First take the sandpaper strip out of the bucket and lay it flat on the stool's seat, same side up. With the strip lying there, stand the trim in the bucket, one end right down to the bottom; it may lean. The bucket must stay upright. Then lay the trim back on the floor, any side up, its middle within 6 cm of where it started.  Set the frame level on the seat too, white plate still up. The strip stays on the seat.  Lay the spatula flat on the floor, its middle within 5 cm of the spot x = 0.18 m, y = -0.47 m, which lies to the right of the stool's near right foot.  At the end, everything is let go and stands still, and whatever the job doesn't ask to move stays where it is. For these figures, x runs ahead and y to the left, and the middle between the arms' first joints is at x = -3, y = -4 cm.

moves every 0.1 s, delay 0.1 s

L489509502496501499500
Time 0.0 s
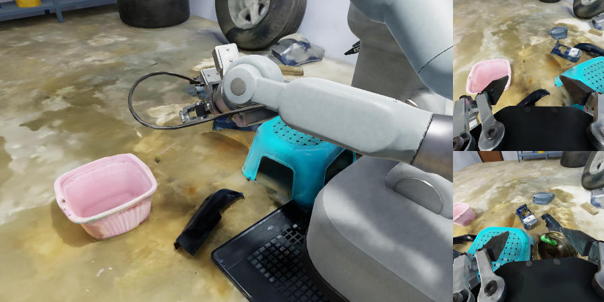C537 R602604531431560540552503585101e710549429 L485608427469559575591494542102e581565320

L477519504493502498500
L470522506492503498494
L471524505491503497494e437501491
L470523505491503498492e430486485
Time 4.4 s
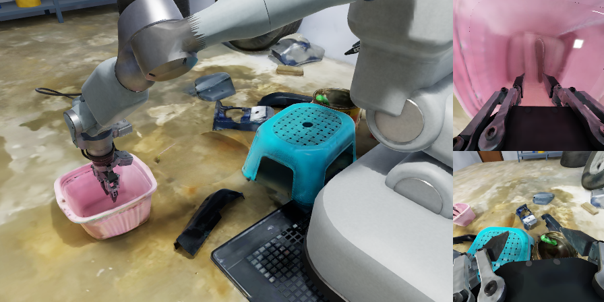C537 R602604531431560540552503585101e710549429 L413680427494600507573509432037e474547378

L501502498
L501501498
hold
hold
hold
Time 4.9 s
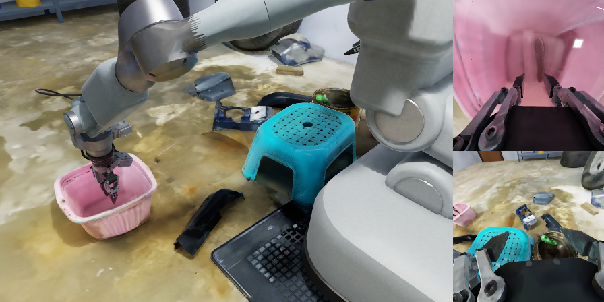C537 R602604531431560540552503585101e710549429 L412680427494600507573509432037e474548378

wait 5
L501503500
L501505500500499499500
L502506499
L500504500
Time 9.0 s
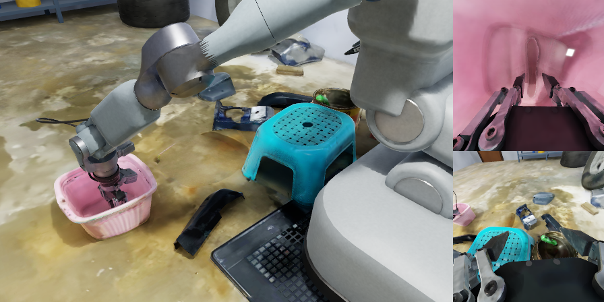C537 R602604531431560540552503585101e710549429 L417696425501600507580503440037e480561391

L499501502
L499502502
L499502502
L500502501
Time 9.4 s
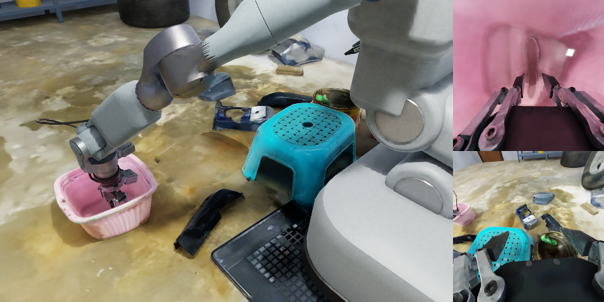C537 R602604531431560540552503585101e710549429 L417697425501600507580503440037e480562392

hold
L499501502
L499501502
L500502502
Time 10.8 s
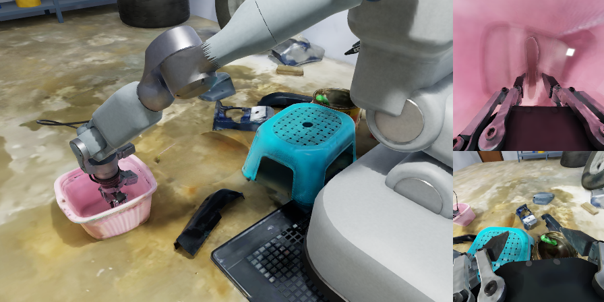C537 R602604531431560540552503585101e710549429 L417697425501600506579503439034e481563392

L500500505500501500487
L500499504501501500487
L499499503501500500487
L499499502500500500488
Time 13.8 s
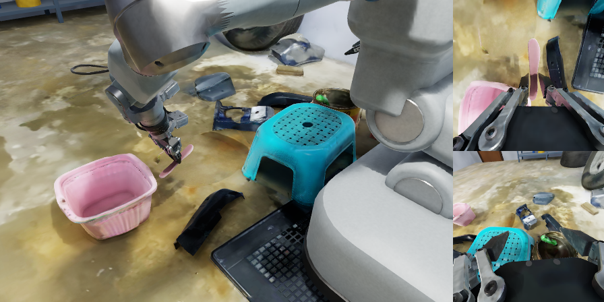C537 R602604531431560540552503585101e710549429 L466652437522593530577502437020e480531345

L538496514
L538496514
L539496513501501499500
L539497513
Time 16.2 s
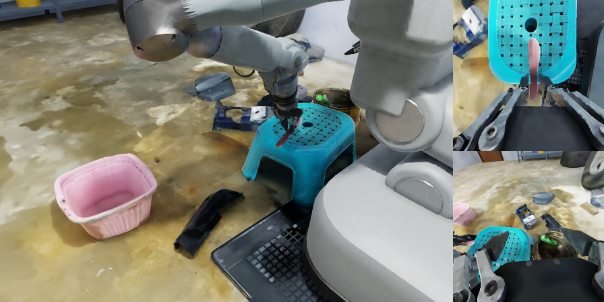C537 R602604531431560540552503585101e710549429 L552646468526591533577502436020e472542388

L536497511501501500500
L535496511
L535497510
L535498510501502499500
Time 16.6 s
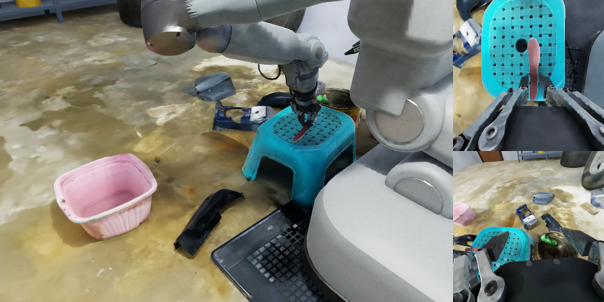C537 R602604531431560540552503585101e710549429 L566645473526590534577502436020e475546404

L534500511
L531501511e515509536
L521500508e510499530
L512506506498500502500
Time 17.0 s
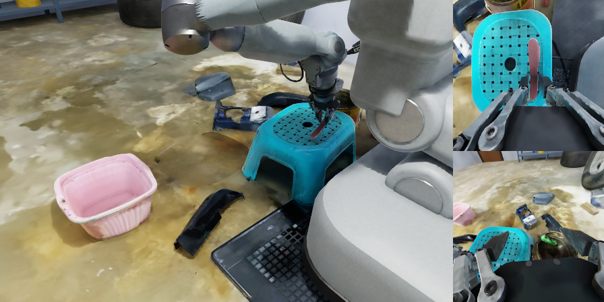C537 R602604531431560540552503585101e710549429 L579645476528590534576501435020e480550418

L510511505496499505500
L513511506496500504500e518500535
L508507504498500502500e511490529
L496507504499500503500
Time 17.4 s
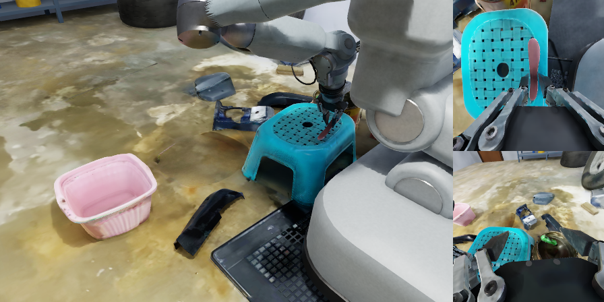C537 R602604531431560540552503585101e710549429 L583648478524592530576501435020e485550428

L493509500498500504500
L494508499497500503500e506485519
L495508499497500503500e507480523
L493508498498500503500
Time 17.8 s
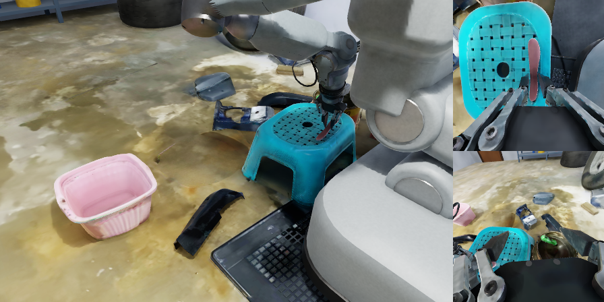C537 R602604531431560540552503585101e710549429 L582650478521594527576502435021e487546435

L494508498498500503500
L493508497498500503500e507483518
L495507498e509479521
L495504498499500502518
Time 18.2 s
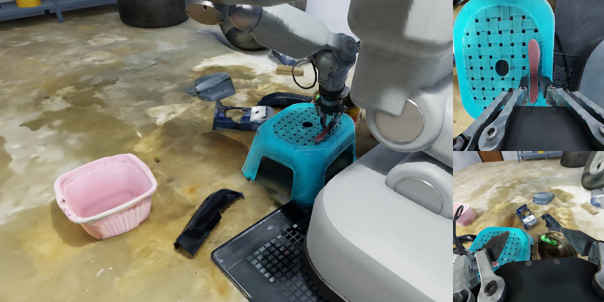C537 R602604531431560540552503585101e710549429 L581653478519595526576502436021e489542440

L495503498499500501518
L498501501500500501514
L498500501
hold
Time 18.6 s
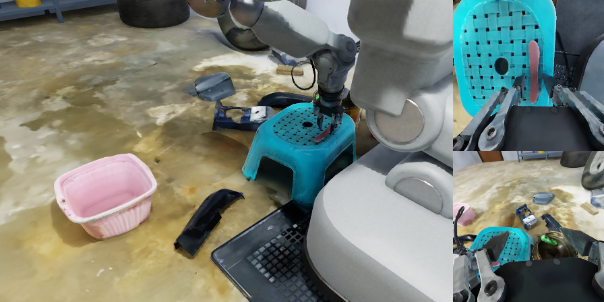C537 R602604531431560540552503585101e710549429 L580653477518595525577503436037e490539442

hold
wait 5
L499476500502500496500
L498452499504499493500
L485457496502499496505
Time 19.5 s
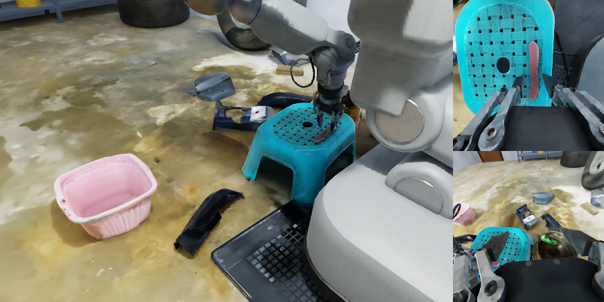C537 R602604531431560540552503585101e710549429 L580648477520595526577501436038e488536441

L476476488498499499505e483459486
L468495486496498502509e490462492
L464504486495498504507
L465510484494498504509
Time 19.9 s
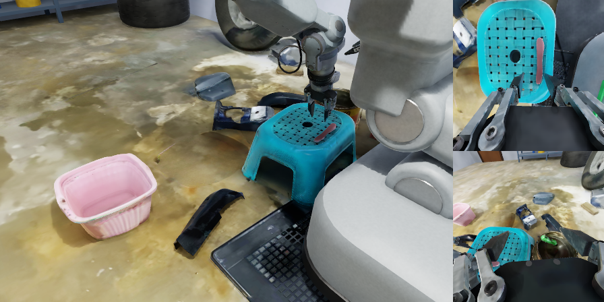C537 R602604531431560540552503585101e710549429 L570640473520595524578499438045e481522435

L465511485494498504506e497477497
L465512486495497504508e501474501
L462512488495497505506
L463512486494498504509
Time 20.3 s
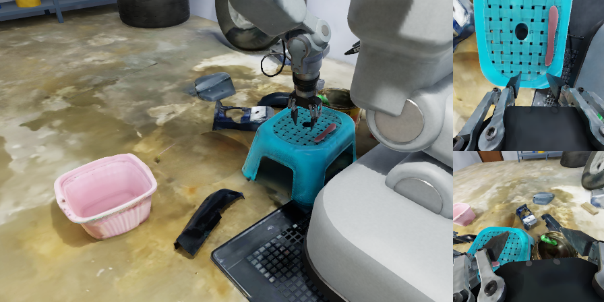C537 R602604531431560540552503585101e710549429 L556644466514598516580498441056e480513432

L463512487495498504506
L463512488495497504509e503480503
L465512486494497504506e507478508
L462511488495498505508
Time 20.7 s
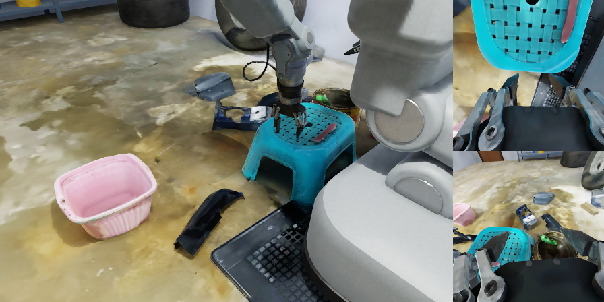C537 R602604531431560540552503585101e710549429 L545648461510599509582497443065e479509431

L463512487495498504506
L463512486495498504509e503489502
L463511487495498505506e505488506
L462511487495498505508
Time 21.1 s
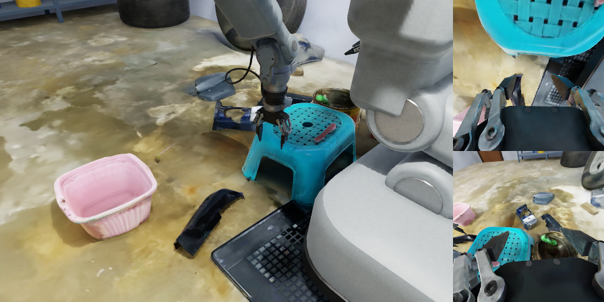C537 R602604531431560540552503585101e710549429 L531653455505600502583497445074e480504431

L463511487495498504506
L463511486494497504509
L463511487494497504506e505495507
L463512487495498505509e507496509
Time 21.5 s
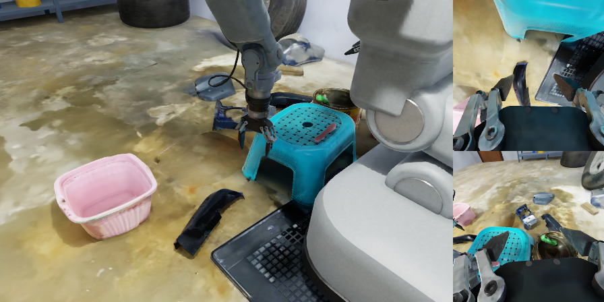C537 R602604531431560540552503585101e710549429 L517657449500600493585496448085e481503432

L462512487495498505506
L464513486494497505510
L465514485493497505508
L468517485492497505509e507511514
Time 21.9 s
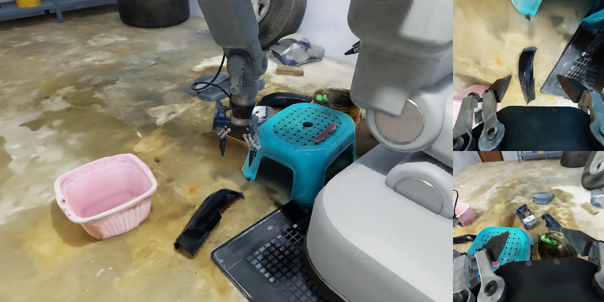C537 R602604531431560540552503585101e710549429 L505661444494599486587498450094e482504435

L470518487492498505506e509512516
L479512492495499503500
L487514494495498503500
L491517494494498503500
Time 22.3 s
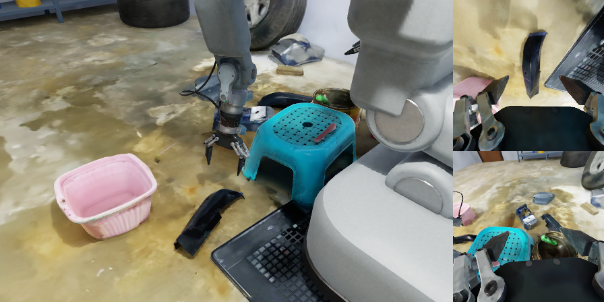C537 R602604531431560540552503585101e710549429 L495667440489596476589498454101e485509440

L494518495494499503500
L494514497495499503500e512514515
L496510497497499502500e511510513
L496508497497499501500
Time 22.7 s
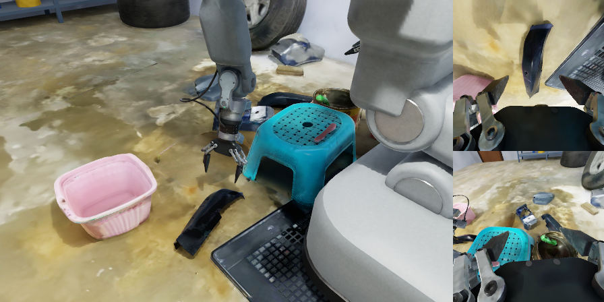C537 R602604531431560540552503585101e710549429 L494672439487594469589498455101e488515444

L497508497497499501500
L498508499497500502500
L499507498
L499507499498499501500
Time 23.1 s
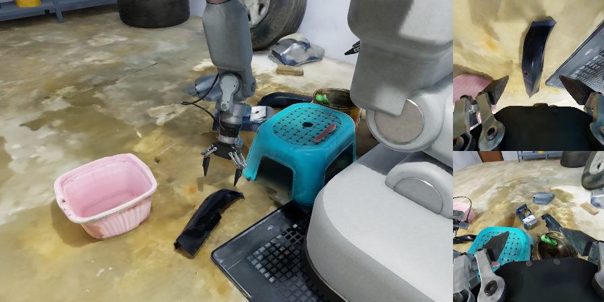C537 R602604531431560540552503585101e710549429 L493675438485593465589498455101e491518447

L499507499497499501500
L500505500
L500502500
hold
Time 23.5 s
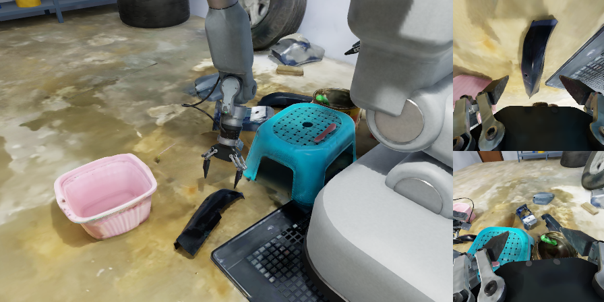C537 R602604531431560540552503585101e710549429 L493677438484592463590497456101e492521449

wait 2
L498512495
L496523492
L495529488
L493527489
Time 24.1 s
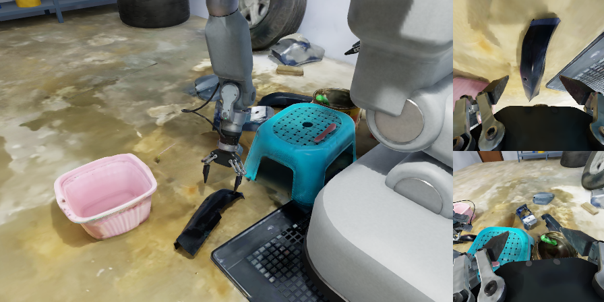C537 R602604531431560540552503585101e710549429 L493684436485592463590497456101e492526448

L494517492
L495514493
L495515494
L496515492
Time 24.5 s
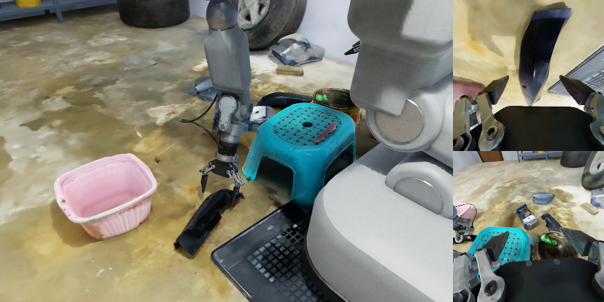C537 R602604531431560540552503585101e710549429 L491691433485592463590497456101e493533447

L496512493
L496510495
L496508496
L497507496
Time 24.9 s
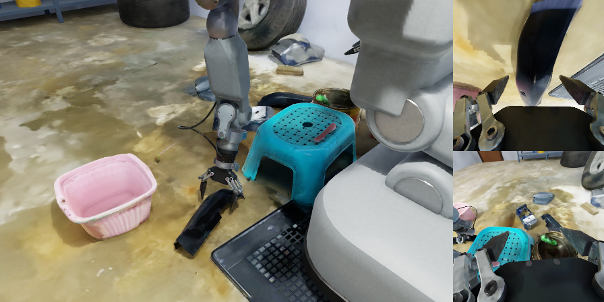C537 R602604531431560540552503585101e710549429 L490694432485592463590497456101e493537446

L497506496
L497506496
L497506496
L497505497
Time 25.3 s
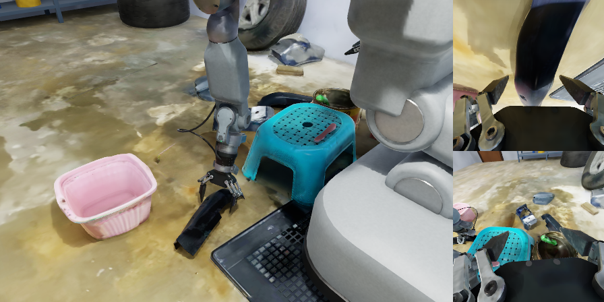C537 R602604531431560540552503585101e710549429 L490697431485592463590497456101e493539446

L498503497500500500460
L498501498500500500460
L499501498500500500460
L499501498500500500460
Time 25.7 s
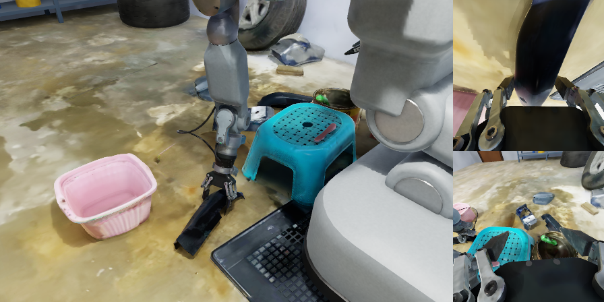C537 R602604531431560540552503585101e710549429 L490697431485592463590497456067e493540446

L499501498500500500460
L499501498500500500460
L499501498500500500460
L499501498
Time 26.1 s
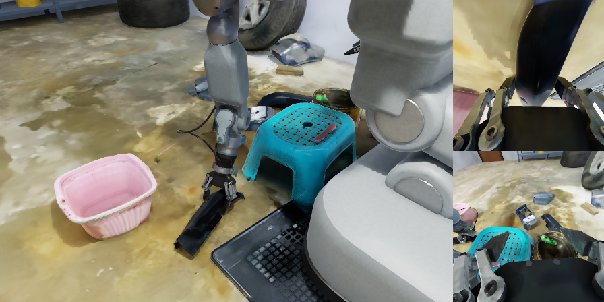C537 R602604531431560540552503585101e710549429 L490697431485592463590497456067e492536445

L499501498
L499501498
L499501498
L499501498
L499501498
L499501498
L499501498
L490479502501500500490
L480457506503500499490
L473444510504499500490
L475444509503499500490
L480445507502500498490e486445484
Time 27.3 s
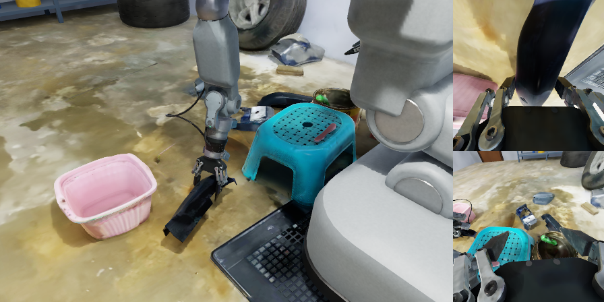C537 R602604531431560540552503585101e710549429 L481679434486593467590498457067e487520442

L477445509503500499490e488445481
L475446510504499499490
L474447511503500499490
L467450510504499499490
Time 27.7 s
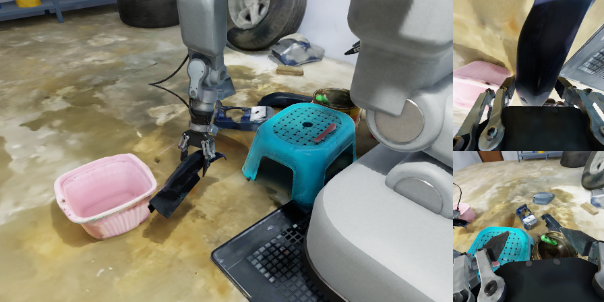C537 R602604531431560540552503585101e710549429 L473661437488595470590498457067e484502436

L465453513505499499490
L462460511511498497490
L463466514517498495490
L463473507516497495490e487480452
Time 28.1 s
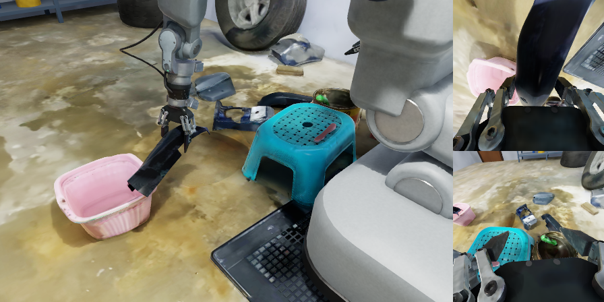C537 R602604531431560540552503585101e710549429 L458643443494599485591499458067e481487423

L467478509514497495490
L466481511514498495490
L463482511514498496490
L462484510514497496490e487509458
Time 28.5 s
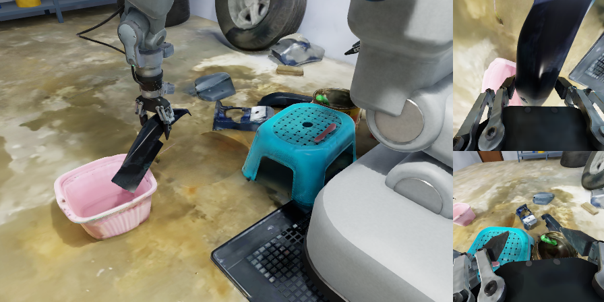C537 R602604531431560540552503585101e710549429 L446636447503600506592499460067e476484406

L462485511514497496490e487514458
L462488514517497495490
L462492515519497494490
L462502510518497494490
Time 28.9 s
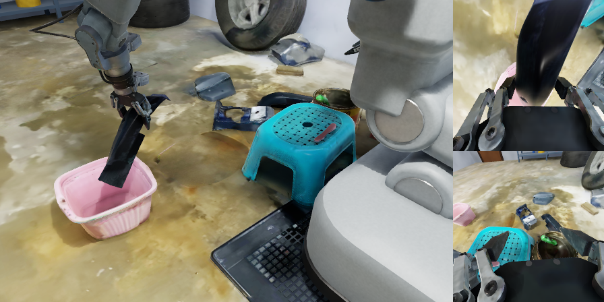C537 R602604531431560540552503585101e710549429 L433631452511595529593500463067e472492393

L463510510518497495490
L471521508516497495490
L476530505515497495490
L483534505514497495490e497563498
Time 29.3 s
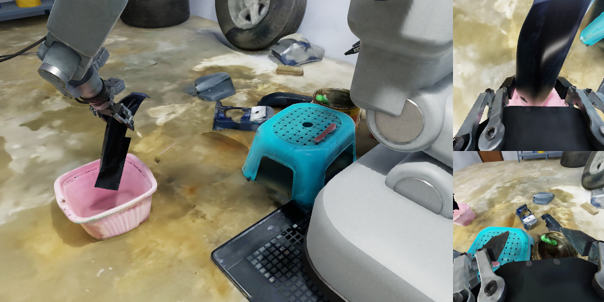C537 R602604531431560540552503585101e710549429 L423639457518583552594500466067e468510389

L485534502513497496490e501564498
L490521501508498498490
L493518501
L495514508
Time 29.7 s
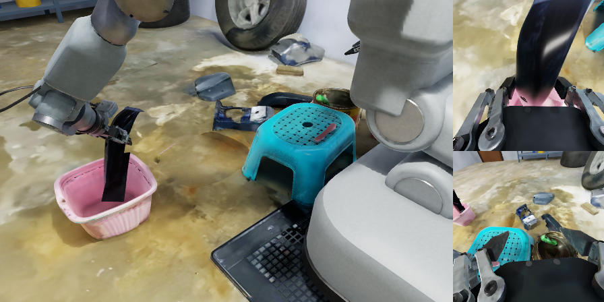C537 R602604531431560540552503585101e710549429 L419649457520576561595500469067e468528389

L500512505
L500511502
L499510504
L502511505
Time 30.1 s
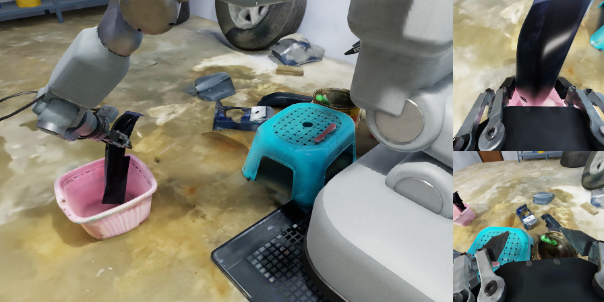C537 R602604531431560540552503585101e710549429 L420655459520576561595500469067e469534392

L501507503
L500505503
L500505504e502509498
L501506504e502510498
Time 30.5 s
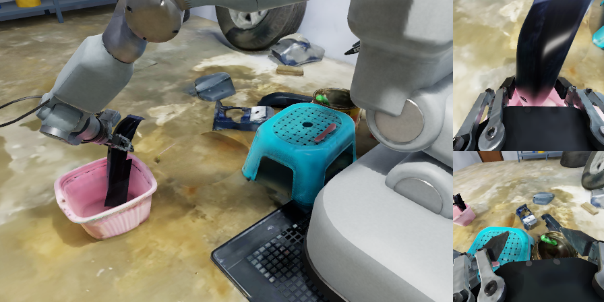C537 R602604531431560540552503585101e710549429 L420657459520577561595500469067e470537393

L500504504
L499504502
L501505503
L500502502501500500536
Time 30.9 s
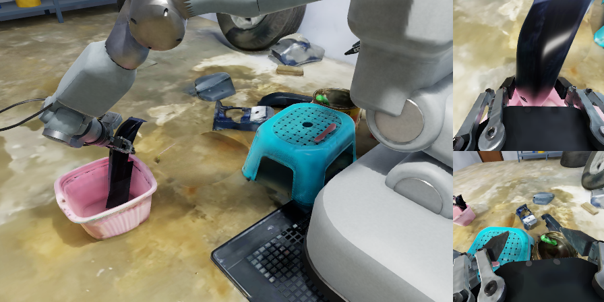C537 R602604531431560540552503585101e710549429 L420660460520576561595500469067e471540393

L500501501500500500536
L500500500500500500531
L500500501500500500513
hold
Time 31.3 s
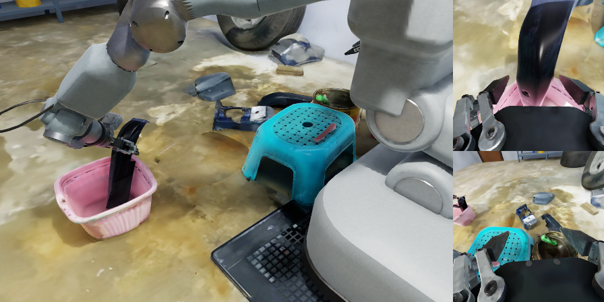C537 R602604531431560540552503585101e710549429 L420660460520576562595501469101e471541394

hold
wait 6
L501502502
L501504504
L501505505
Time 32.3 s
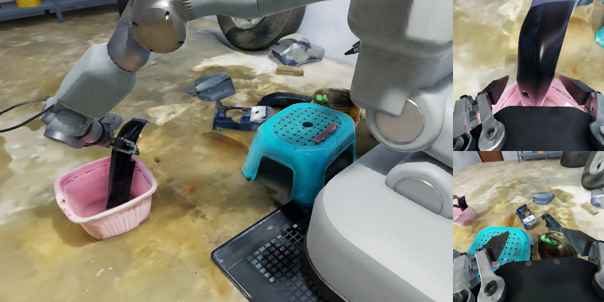C537 R602604531431560540552503585101e710549429 L421661461520576562595501469101e471541394

L500503502
L500502501
L500503503
L501504504
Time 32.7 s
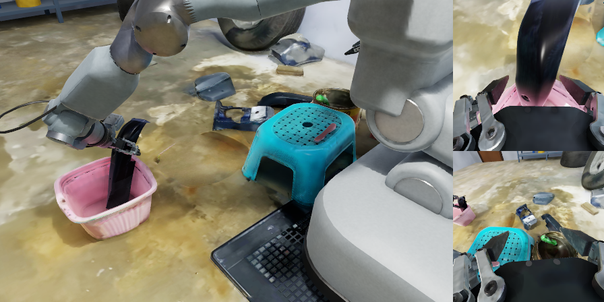C537 R602604531431560540552503585101e710549429 L421662462520576562595501469101e472543395

L501503502500500500460
L499501500500500500460
L499500500500500500460
L500500500500500500460
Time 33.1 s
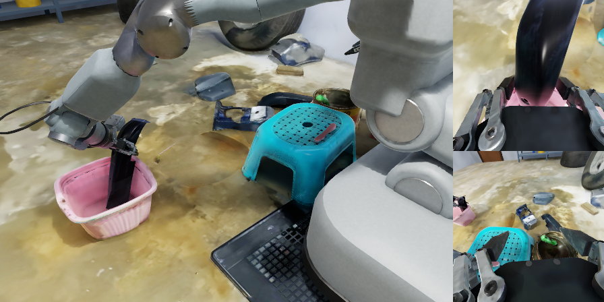C537 R602604531431560540552503585101e710549429 L421663463520576561595500469066e472544396

L500499500500500500460
L500499500500500500460
L500499500500500500460
hold
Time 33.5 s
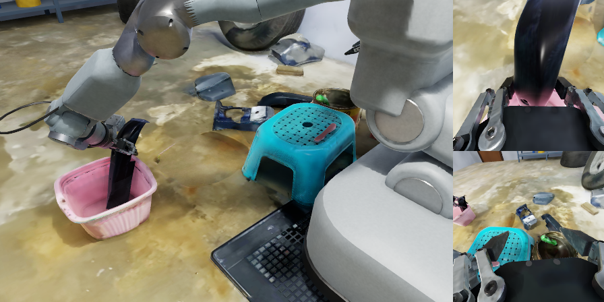C537 R602604531431560540552503585101e710549429 L421663463520576561595500469066e472544396

hold
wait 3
L497487497
L495474493
L494464492
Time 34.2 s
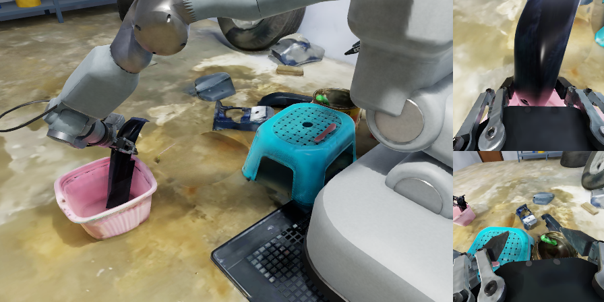C537 R602604531431560540552503585101e710549429 L421660461520577561595500468066e471540394

L499465493500500500490
L506459493492501502490
L510453492485502505490
L519449497484504505490e501437473
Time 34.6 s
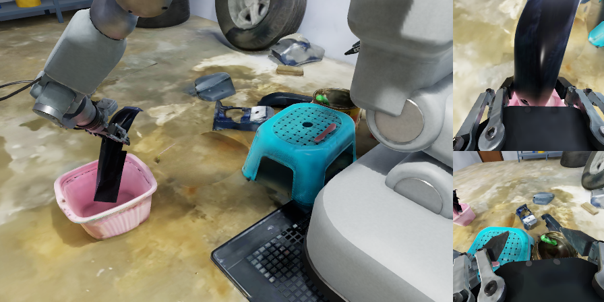C537 R602604531431560540552503585101e710549429 L419646455517583553595501469066e468522387

L529458494484504505490e505450473
L535473496488503504490
L540485496490504503490
L541499489490503501490
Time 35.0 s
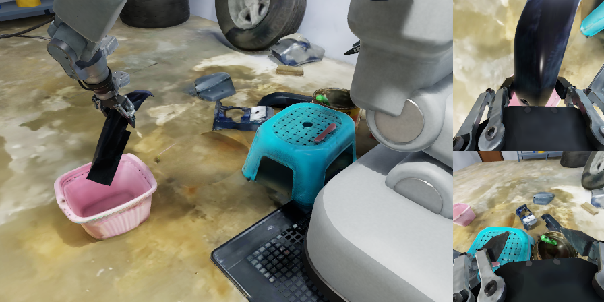C537 R602604531431560540552503585101e710549429 L430631451511594531593501464066e470501378

L540504490492502501490
L539507491493502502490e502497488
L539509490493502502490e502500489
L539509493494502501490
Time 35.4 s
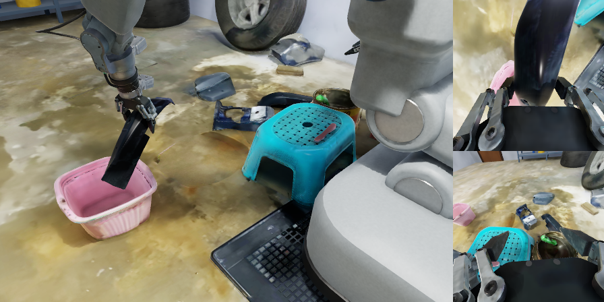C537 R602604531431560540552503585101e710549429 L442633446509597521593500463066e471497375

L538508495494502501490
L536511492493502502490
L537513491492502502490
L536517490492502502490
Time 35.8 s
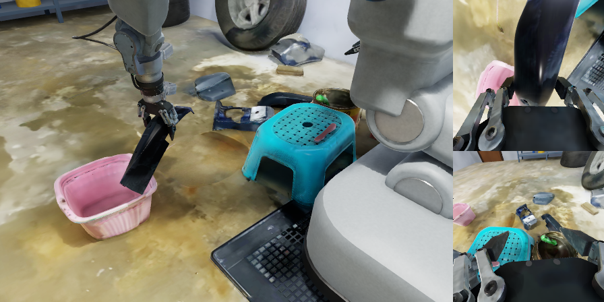C537 R602604531431560540552503585101e710549429 L455637443505599511592499462066e471496376

L536520490492502501490
L533523491492502501490
L531524492493502501490
L528527491493502501490e498506540
